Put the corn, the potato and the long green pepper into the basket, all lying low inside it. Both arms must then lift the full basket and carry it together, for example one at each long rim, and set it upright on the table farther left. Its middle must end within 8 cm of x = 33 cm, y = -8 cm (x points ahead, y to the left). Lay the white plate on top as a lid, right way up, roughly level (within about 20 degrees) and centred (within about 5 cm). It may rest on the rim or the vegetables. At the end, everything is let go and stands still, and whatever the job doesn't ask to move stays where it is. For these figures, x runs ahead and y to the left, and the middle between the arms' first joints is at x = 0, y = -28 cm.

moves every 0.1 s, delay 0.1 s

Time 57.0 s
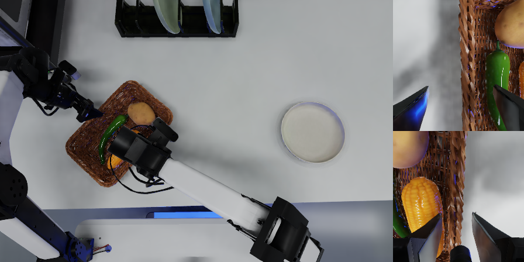C577 R465673276471593523571537440030 L427674307546589499571463441075

R534492497498492488500 L474478485497492498508
R542504501498490485500 L471484481497491498500
R537507502498490486500 L476489483497492498500
R537508502498490486500 L477491483497491498500
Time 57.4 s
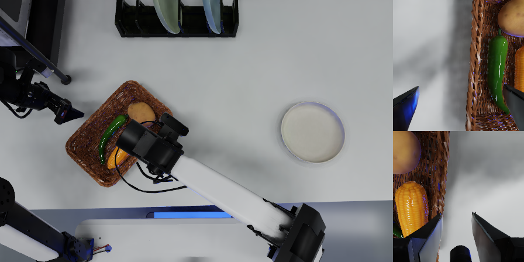C577 R476668276479596519580528447029 L416665304545589504577463448089

R540508502498489485500 L476491482498491497500
R537507502499490487500 L477492483498491497500
R536507504499491487500 L481493485498492497500
R535507504499490487500 L484493486498493497500
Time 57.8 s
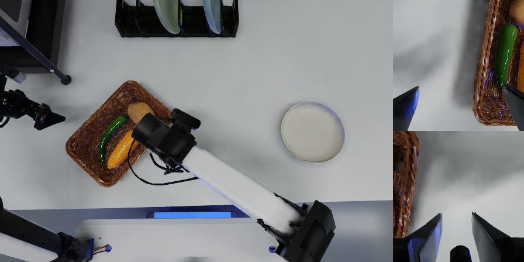C577 R488669276490598514589515457029 L406662299545589509583463458089

R537507503499490486500 L487494488498494497500
R538507503499490486500 L491495490498496497500
R540506504499489485500 L498497493499498497500
R543506504498489485500 L501498496499499497500
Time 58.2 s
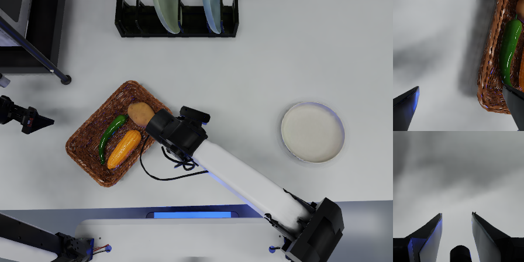C577 R500670278502599512595502468029 L400660296544589511585462463089

R539506504498490486500 L503499497
R539505503498490486500 L504499497499499497500
R542505503499488485500 L504499497499499497500
R539505503499490486500 L504500497499499497500
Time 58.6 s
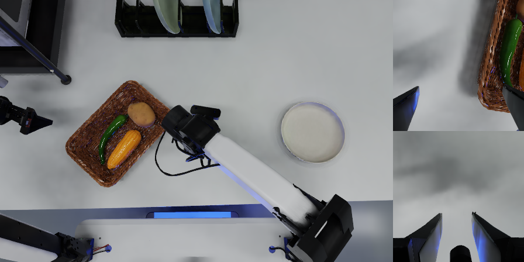C577 R513672279515598511597487481029 L400660296544589511585462463089

R539504504499490486500 L504500497499499497500
R541505504498489485500 L504500497499499497500
R538504504498489486500 L504500498499499497500
R538504504498489486500 L504499498499499497500
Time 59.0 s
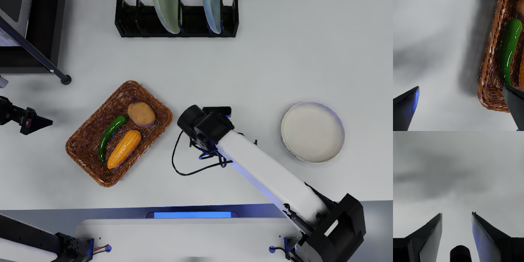C577 R527673281528595511596472494029 L400660295544589511585462463089

R540504503498488485500 L503499498
R537503504499490486500 L503499498
R537503505499490486500 L503499498
R539503505498489486500 L504499498
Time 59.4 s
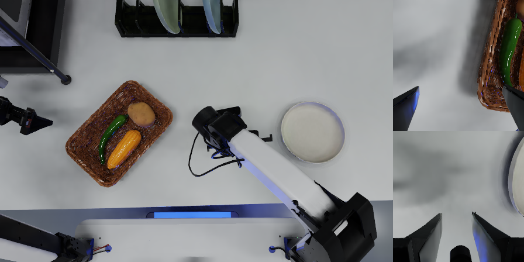C577 R540674282541590513590458507029 L400660295544589511585462464089

R537502505498490487500 L504499499
R534502504499490488500 L504499499
R531502504499490489500 L504499498
R528502504499492489500 L504499498
